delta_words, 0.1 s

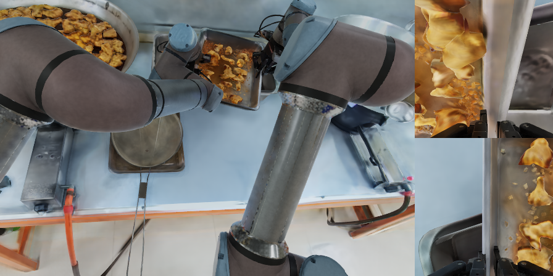R 326 691 815, -14 99 3, -98 -14 16, 12. L 67 685 838, 20 75 63, -98 14 15, 12. Camera 829, 14 81 57, 99 -17 0

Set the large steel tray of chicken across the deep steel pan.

R left 6 away 24 ccw 3 close 12 L left 7 down 5 away 10 ccw 3 close 12
